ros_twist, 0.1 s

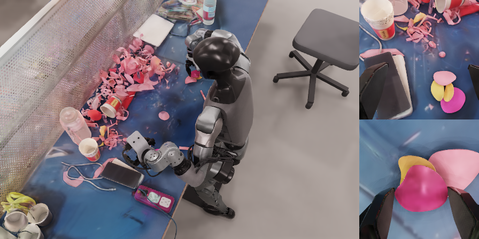R 231 -259 25, -19 13 -97, 61 79 -2, 53. L 220 289 178, 77 -29 -57, -32 -95 5, 82. Camera -163 660 1158, 25 -48 -84, -89 -46 -1

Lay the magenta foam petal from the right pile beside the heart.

right_twist: {linear: {x: 0.000, y: -0.002, z: 0.005}, angular: {x: -0.02, y: 0.01, z: -0.03}}
right_gripper: {position: 0.043}
left_twist: {linear: {x: 0.000, y: 0.000, z: 0.000}, angular: {x: -0.03, y: 0.00, z: -0.02}}
left_gripper: {position: 0.082}
